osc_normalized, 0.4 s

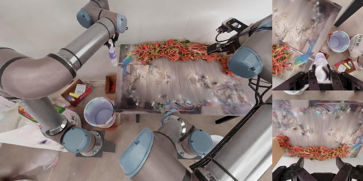R 376 -370 1148, 50 -2 -87, 0 100 -2, 87. L 604 195 975, 0 0 -100, -46 89 0, 32. Camera -62 3 1590, 46 2 -89, 2 -100 -1

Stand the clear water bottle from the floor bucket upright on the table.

[0.000, 0.000, 0.000, 0.000, 0.000, 0.000, -1.00, 0.239, -0.244, 0.206, -0.004, 0.000, -0.450, 1.00]
